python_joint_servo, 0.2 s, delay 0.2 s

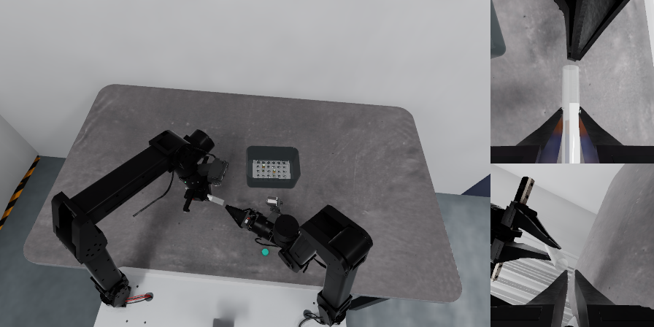R joints 41 104 17 90 -23 64, 241 5 133, 42 90 4, 39 -15 -91, 8. L joints -34 99 90 -73 14 66, 261 71 165, -4 -29 -96, -98 20 -2, 16. Camera -113 -47 942, 54 2 -84, 7 -100 3
right.servo_j([0.721, 1.817, 0.300, 1.562, -0.400, 1.125])
right.gripper.move(0.008)
left.servo_j([-0.593, 1.727, 1.579, -1.281, 0.251, 1.148])
left.gripper.move(0.016)

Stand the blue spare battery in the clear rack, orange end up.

right.servo_j([0.723, 1.823, 0.297, 1.587, -0.393, 1.122])
left.servo_j([-0.680, 1.795, 1.718, -1.412, 0.094, 1.067])
left.gripper.move(0.000)
